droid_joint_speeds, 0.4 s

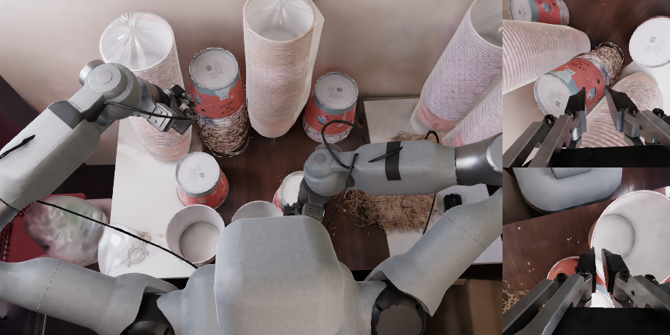R joints -119 -47 79 132 19 5 -54, 224 -71 185, -15 22 -96, 24 95 18, 12. L joints 96 34 -81 -109 -28 -3 62, 479 163 408, 38 -31 -87, -61 63 -49, 22. Camera -45 26 1333, 37 0 -93, -4 -100 -1

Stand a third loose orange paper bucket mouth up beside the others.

[0.00, 0.00, 0.00, 0.00, 0.00, 0.00, 0.00, 0.88, 0.06, 0.11, 0.11, -0.15, 0.05, 0.30, 0.01, 0.78]
